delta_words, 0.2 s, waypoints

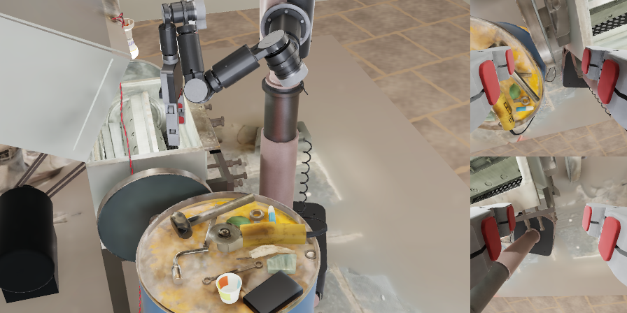R -189 1160 2344, -6 98 -19, 5 19 98, 106. L -192 1125 1591, 2 100 -1, 12 1 99, 106. Base. Head 24 60. Camera 1378, 0 61 79, 100 0 0

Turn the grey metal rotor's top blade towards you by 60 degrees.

R left 45 down 15 near 23 tipnear 1 ccw 1 tipleft 4 L right 0 tipaway 0 open 1 B500500500 E499500
